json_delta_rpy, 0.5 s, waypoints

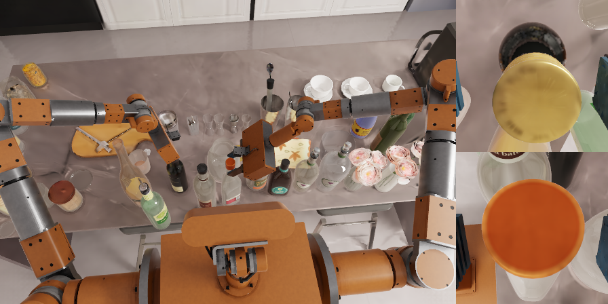R 386 -33 289, 6 63 -77, 100 -9 0, 56. L 464 166 266, 6 -16 -99, -92 -39 1, 57. Camera -100 28 1202, 50 -5 -86, -9 -100 0

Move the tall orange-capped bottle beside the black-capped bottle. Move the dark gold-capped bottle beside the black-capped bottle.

{"right": {"position": {"x": 0.4, "y": 4.9, "z": -6.7}, "rotation": {"roll": -0.1, "pitch": 0.2, "yaw": -0.4}, "grip": 0.00}, "left": {"position": {"x": 0.0, "y": -1.6, "z": -7.9}, "rotation": {"roll": 0.2, "pitch": 0.1, "yaw": 0.2}, "grip": 0.00}}
